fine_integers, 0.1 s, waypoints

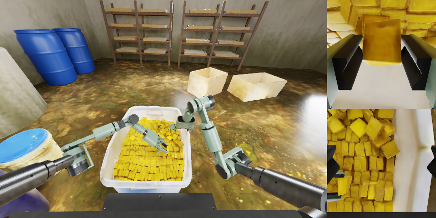R 623 -139 441, 41 -1 -91, -1 -100 1, 75. L 568 -37 302, -16 -72 -68, 99 -14 -9, 36. Base. Camera 102 -2 1027, 79 -2 -61, -1 -100 2
62273,-13856,44121,30653,-74,6536,7540,56847,-3669,30194,18663,16890,-9048,3570,0,0,0

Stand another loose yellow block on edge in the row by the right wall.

62254,-13853,44101,30611,-17,6656,7540,55993,-4309,28501,18032,17751,-9940,3051,-3,0,-4
